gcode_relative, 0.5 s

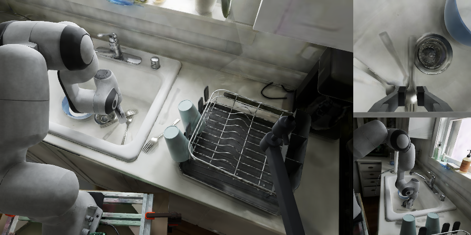R 487 -34 -124, 0 0 -100, 85 52 0, 17. Camera -113 -349 848, 51 2 -86, 4 -100 0

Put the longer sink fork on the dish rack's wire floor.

G91 G1 X0.8 Y-0.2 Z-8.6 A0.1 B-0.1 C-0.1 S34.9
